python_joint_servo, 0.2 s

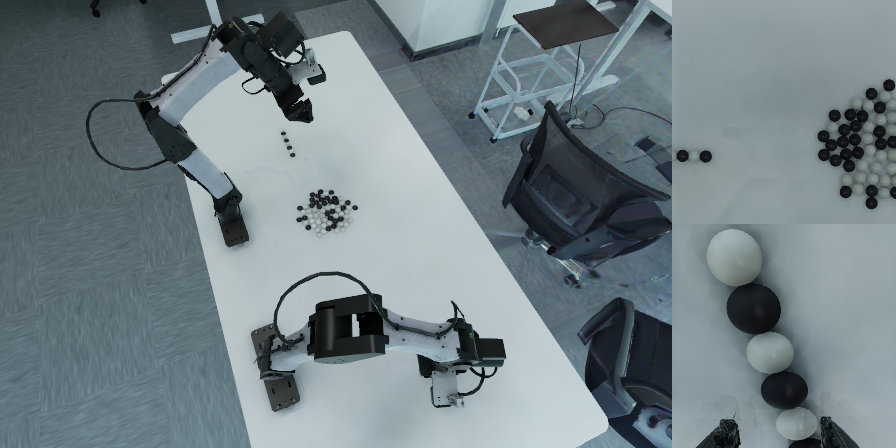R joints -22 119 84 -53 0 85, 361 -373 28, 2 -1 -100, -95 30 -2, 32. L joints 13 77 98 -84 5 12, 274 282 316, 46 2 -89, 1 -100 -2, 94. Camera 88 -423 994, 18 46 -87, 93 -37 0
right.servo_j([-0.381, 2.079, 1.462, -0.928, -0.004, 1.490])
right.gripper.move(0.032)
left.servo_j([0.231, 1.346, 1.709, -1.461, 0.092, 0.203])
left.gripper.move(0.094)

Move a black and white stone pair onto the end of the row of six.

right.servo_j([-0.381, 2.124, 1.463, -0.927, -0.003, 1.481])
right.gripper.move(0.031)
